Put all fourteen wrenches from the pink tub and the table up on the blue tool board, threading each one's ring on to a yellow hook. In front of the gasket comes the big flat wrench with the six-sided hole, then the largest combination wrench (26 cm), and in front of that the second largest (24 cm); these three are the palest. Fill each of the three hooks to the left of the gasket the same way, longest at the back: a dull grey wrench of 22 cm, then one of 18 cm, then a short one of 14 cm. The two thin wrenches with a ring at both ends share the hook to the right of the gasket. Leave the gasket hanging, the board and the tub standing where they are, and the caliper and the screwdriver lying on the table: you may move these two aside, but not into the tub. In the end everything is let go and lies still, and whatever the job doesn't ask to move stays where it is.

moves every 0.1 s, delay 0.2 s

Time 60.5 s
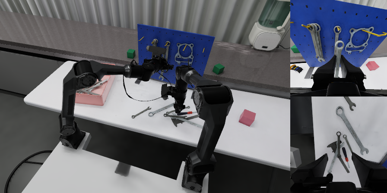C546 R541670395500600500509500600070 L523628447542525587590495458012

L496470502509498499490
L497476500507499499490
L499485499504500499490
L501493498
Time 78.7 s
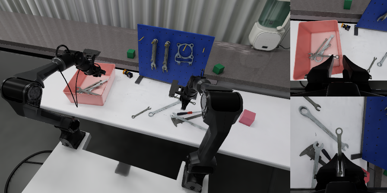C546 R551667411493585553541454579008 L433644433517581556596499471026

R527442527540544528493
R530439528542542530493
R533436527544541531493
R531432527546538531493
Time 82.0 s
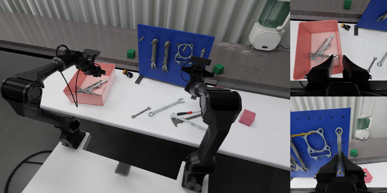C546 R571629438534508594594500466008 L433644433517581556596499471026

R506497511501502500493
R508496514
R508496516502502501493
R510497516502502501493
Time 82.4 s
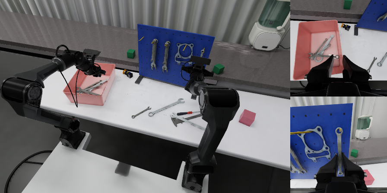C546 R572629442535507594594500465008 L433644433517581556596499471026

R508501515
R508503513500502500493
R505502507
R503499502
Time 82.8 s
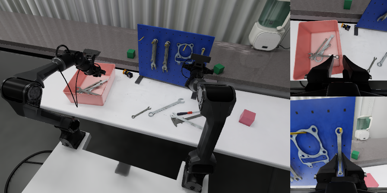C546 R575631448536507593593500463008 L433644433517581556596499471026

R501498499
R500498498
R501498498
R501498498
R500498499
R500498499
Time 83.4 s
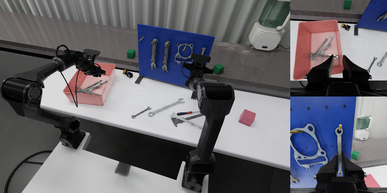C546 R575631448537506593593500463008 L433644433517581556596499471026

R500498499
hold
hold
hold
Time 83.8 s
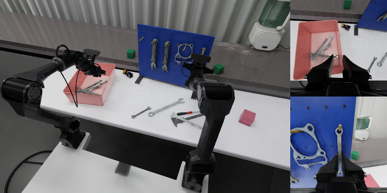C546 R576631448537507593593500463008 L433644433517581556596499471026

hold
hold
hold
R500499500501500500516 L488505500497499502494
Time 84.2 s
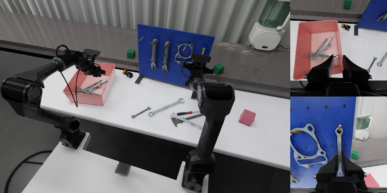C546 R575631448537507593593500463008 L433644433517581556596499471026

R500499500501500500516 L476510499494498505494
R500499500501500500512 L465529501486497509487
L460545503479496511490
R492503487499498501500 L460561504472497510484
R484506473497497501500 L460567503469499509489
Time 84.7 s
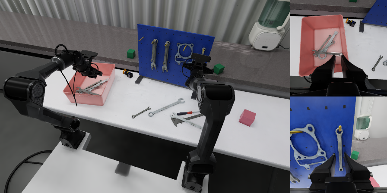C546 R575631448537507593593501463023 L424651433509588546597503475012

R479510454491492504500 L465566505470502507500
R476512442487488506500 L471563505472503505500
R482519433478486511500 L480549504480503503500
R491528427470486513500 L487538500486502502500
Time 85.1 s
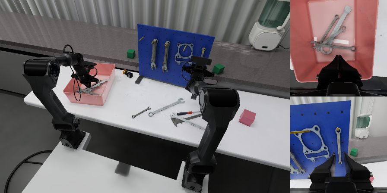C546 R571630435531512594595502469023 L413674436502599516597502475000

R502536425463491513500 L492526497492502501500
R508542424458495511500 L494520497495501500500
R510546427454501509500 L495516493495501500500
R511547428452505508500 L496515488493500500500
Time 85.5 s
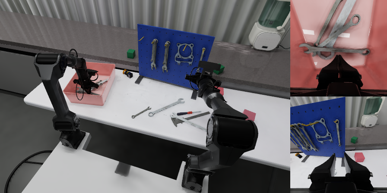C546 R570633411516543589598505479023 L410686437501600505596500473000

R509538443460506507500 L500510493494500500500
R505532456468506507500 L503507499494500500500
R500525476479504506500 L505506505494500500500
R498521488486502505500 L507506510495501500500
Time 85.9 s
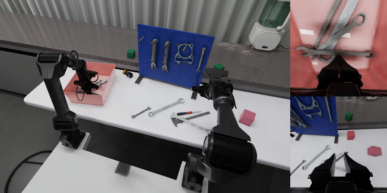C546 R573640390518574565597499474023 L409688438501600504596500472000

R498518495491501505500 L508506512496501500500
R497517497492501505500 L508506512496501500500
R496517498492500505500 L509506512496500500500
R496517498493500505500 L510505512496500500500
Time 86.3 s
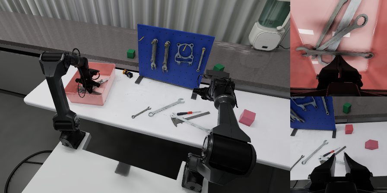C546 R574641388519578560596498472023 L411687444501600503596500472000

R496516499494500504500 L507491500496499500500
R497512499495500503500 L504479491497498500500
R499508499497500502500 L502469480498494500526
R499505499 L500459474499491500526
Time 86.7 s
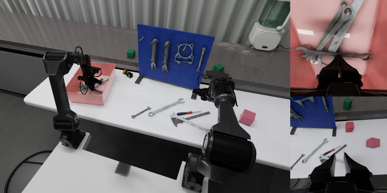C546 R573644387517581556596500472023 L413687448501600502596500472000

R499502500 L500447463502485499540
L501440454505482498540
L502445457507483498534
L502454464507486498516
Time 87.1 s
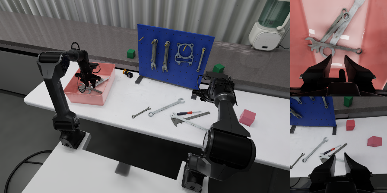C546 R573645387516582555596501472023 L413672442501600509599500486054

L502474475503491499500
L500489483499496500500
L499498487496498500500
L498500488496500501500
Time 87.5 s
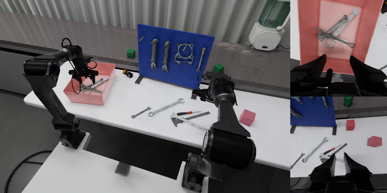C546 R573645387516582555596501472023 L414660435502598519600499498070

L498500488496500501500
L498500489496500501500
L499500491497500500500
L499500494
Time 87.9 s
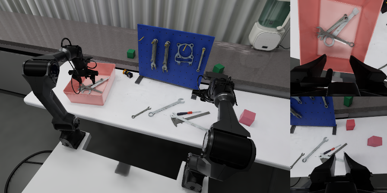C546 R573645387516582555596501472023 L414660434502599517600499498070

L499500497
hold
hold
hold
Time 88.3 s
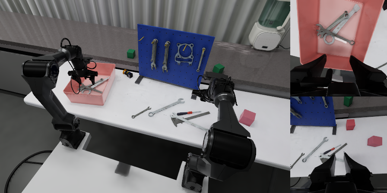C546 R573645387516582555596501472023 L414660432501599516600499498070

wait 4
L502502504500511501500
L503504507500521502500
L505506512501536503500
L506508517502546503500
L507508521504554503500
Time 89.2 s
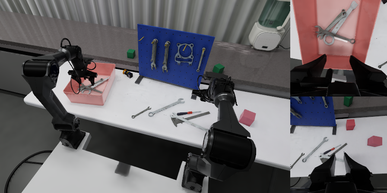C546 R573645387516582555596501472023 L413661433502599514598501479070

L507508523505557503500
L507508524506558503500
L508507523507558503500
L508507523508558503500
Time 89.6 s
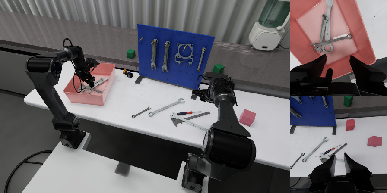C546 R573645387516582555596501472023 L415665438506599513567505426070

L508507523509558503500
L508507522509556503500
L508506521509554502500
L507504518508542501500
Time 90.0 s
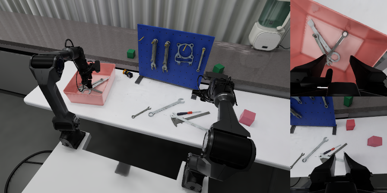C546 R573645387516582555596501472023 L416669443510599513505512401070

L506502515507532500500
L506499511505517499500
L506497508503507498500
L506496507502501497500
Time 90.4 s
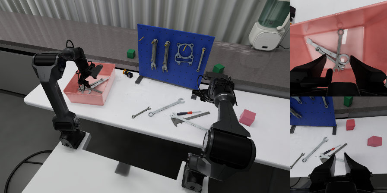C546 R573645387516582555596501472023 L417671445513598512464516408070

L506496506502499497500
L505496505502498497500
L505496505502498497500
L504496504502498498500
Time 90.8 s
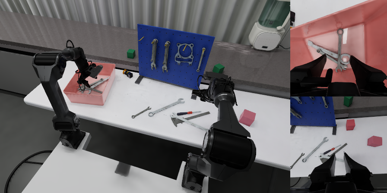C546 R573645387516582555596501472023 L417671446514598513462517409070

L503497504
L501498502
L501499501
hold
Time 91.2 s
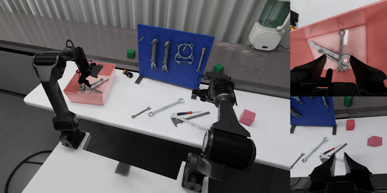C546 R573645387516582555596501472023 L418670447515598514463519409070

hold
hold
hold
L502512501501500500472
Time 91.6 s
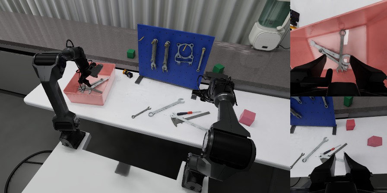C546 R573645387516582555596501472023 L418670447515598515464519409070

L503524503502499501472
L503536502502499501469
L503544500501499502483
L502540499500499501492
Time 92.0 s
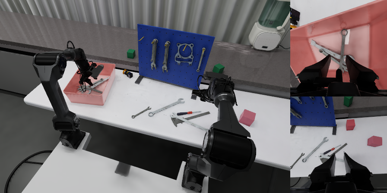C546 R573645387516582555596501472023 L419675449514597518465522409036

L501534499
L500526496499501501500
L500523493497502501500
L500515493497502501500
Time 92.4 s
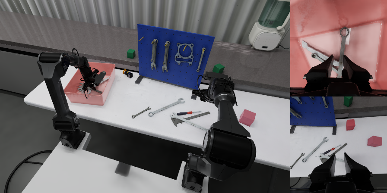C546 R573645387516582555596501472023 L419686449513597519467522408028

L501510494498502500500
L501506495
L500505496
L500504495
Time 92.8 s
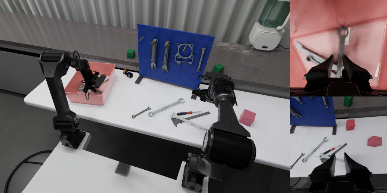C546 R573645387516582555596501472023 L419688448514597518467521408028

L499504495
L499504496
L499503498
hold
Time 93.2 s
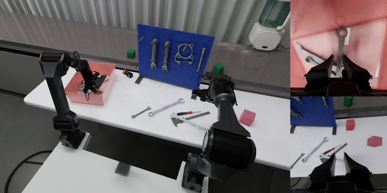C546 R573645387516582555596501472023 L419689447514598517465521409028

hold
hold
hold
L500500500500500501473
L500500500500500501473
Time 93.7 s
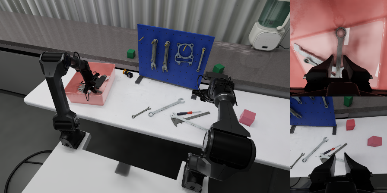C546 R573645387516582555596501472023 L419689447514598516465520409028

L500500500500500500487
L500500500500500500488
L500500500500500501488
L500500500500500500488
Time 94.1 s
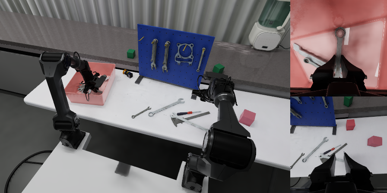C546 R573645387516582555596501472023 L419689447514598516465520408014

L500494498499501500490
L500488495498501500490
L498473493
L497458494
L497448498504499500490
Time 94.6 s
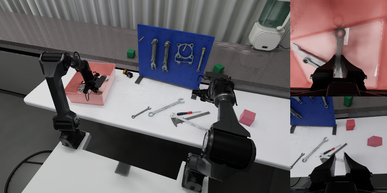C546 R573645387516582555596501472023 L419688445513598514464518408014

L497446501507497500490
L497450503510496499490
L498455506512496499490
L500455507515495498490
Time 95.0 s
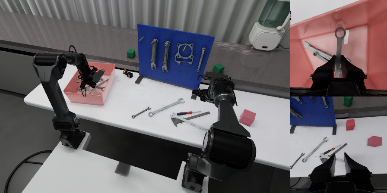C546 R573645387516582555596501472023 L419674444513597518465522409014

L501453508518494497490
L513441506526489491490
L524431505532485486490
L545429506536482475490
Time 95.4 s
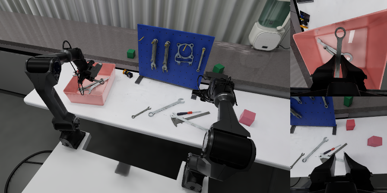C546 R573645387516582555596501472023 L419660445513593535471537412014

L560431507537481466490
L572440510532481456490
L576445512527481450490
L575449516520482444490
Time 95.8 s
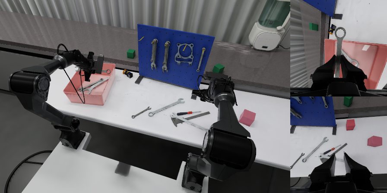C546 R573645387516582555596501472023 L437642443528570566501569427014

L572450517517483441490
L567454521513483440490
L563458523509483438490
L557464526508484438490
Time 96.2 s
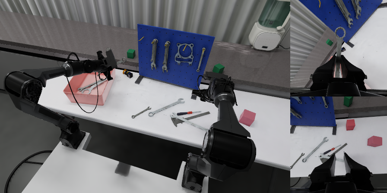C546 R573645387516582555596501472023 L462633445546540579551561440014

L552465528508484438490
L544468529510487446490
L539468529511490454490
L525465531513492469490
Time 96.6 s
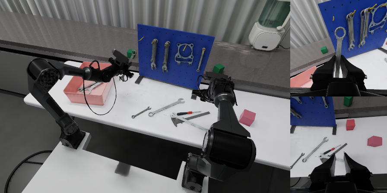C546 R573645387516582555596501472023 L480635451547516587585518451014

L516461532514494480490
L506459524514496488490
L501457515514497491490
L497457509514497492490
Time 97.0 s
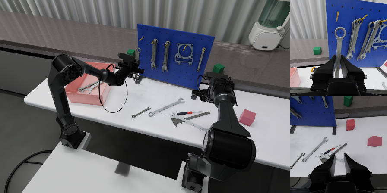C546 R573645387516582555596501472023 L488637459543507590590500457014

L497457506514498493490
L498457505514498493490
L498457505514498493490
L498462504513498494490
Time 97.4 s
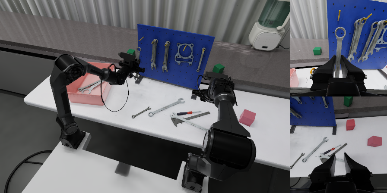C546 R573645387516582555596501472023 L488636460542506590591499458014

L497471502510498495490
L497480500507499497490
L498489500504500498490
L499495500
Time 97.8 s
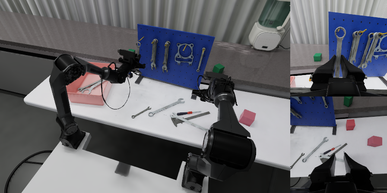C546 R573645387516582555596501472023 L488628461541495591591499459014

hold
hold
hold
L504503508500499500490
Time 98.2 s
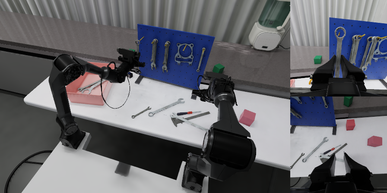C546 R573645387516582555596501472023 L487627461541493591591499458014

L507505515
L509505519500498500490
L508507519500498500490
L507508517
L506509516499498500490
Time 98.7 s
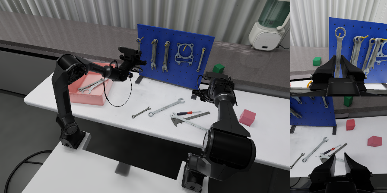C546 R573645387516582555596501472023 L490626466540491591592498460014

L508508518500498500490
L509506521501498499490
L509504524501498498490
L509502524502497498490
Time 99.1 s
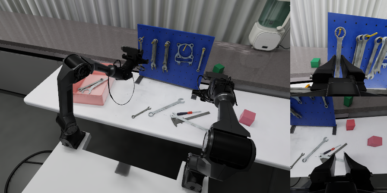C546 R573645387516582555596501472023 L493628472539490592592497461014

L507502521502498498490
L505504518
L502503511
L501501505
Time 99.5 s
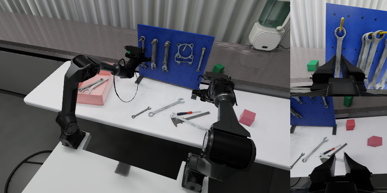C546 R573645387516582555596501472023 L495630479536487592593496463014

hold
hold
hold
hold
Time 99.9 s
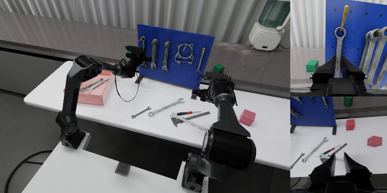C546 R573645387516582555596501472023 L495630481536487592593496463014

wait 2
L500499500500499500516
L500499500500499500516
L500499500500499500513
L498503500
L498504500
L499504500
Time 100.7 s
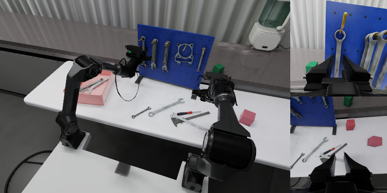C546 R573645387516582555596501472023 L495629481536486592593496464029

L499504500
L496505486498501501500
L493508473497502502500
L487509461495504509500
